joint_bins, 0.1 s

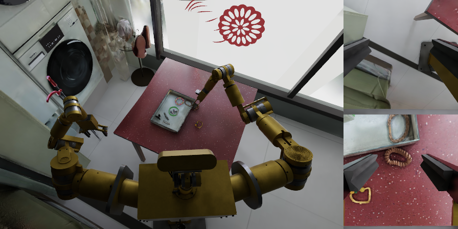R joints -31 81 73 -58 25 103 -23, 570 -156 54, 14 16 -98, 76 -65 0, 71. L joints 35 49 -63 -113 -77 135 -69, 346 485 91, -2 -1 -100, 1 -100 1, 91. Camera -160 41 1217, 49 -1 -87, -4 -100 -1

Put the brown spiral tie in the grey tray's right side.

126 128 128 128 128 126 126 204 128 128 128 128 128 128 128 255
